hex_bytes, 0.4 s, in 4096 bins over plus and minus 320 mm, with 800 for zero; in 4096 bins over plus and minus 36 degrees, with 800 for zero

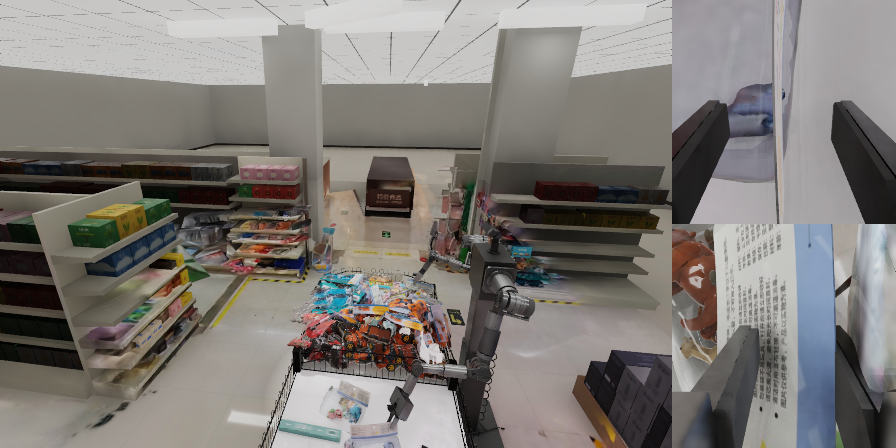R 677 1462 2509, -36 91 22, 53 0 85, 23. L 271 1500 1205, -45 83 -33, -15 30 94, 40. Camera 1596, 0 34 94, 100 0 0

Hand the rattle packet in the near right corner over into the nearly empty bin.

8117EF7FD81F812814FFF7FA8048047FC80480B6F2
